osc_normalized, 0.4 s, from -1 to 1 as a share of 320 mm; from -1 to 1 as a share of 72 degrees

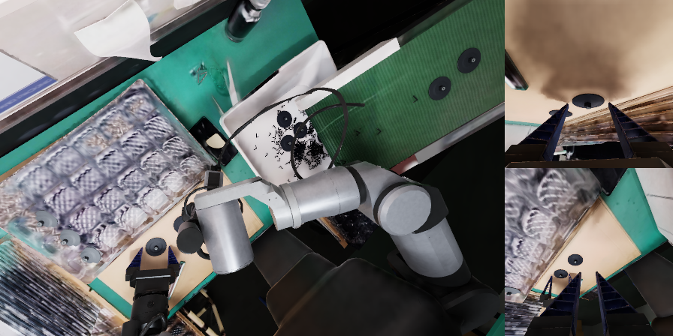R 316 73 158, -19 6 -98, -70 -71 9, 29. L 276 277 17, 32 -31 -89, 68 73 0, 79. Camera 540 26 753, -32 -21 -93, -54 -76 36

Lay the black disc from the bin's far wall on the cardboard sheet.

[0.000, 0.000, 0.000, 0.000, 0.000, 0.000, 0.42, 0.003, 0.007, 0.028, 0.000, 0.000, 0.000, -0.58]
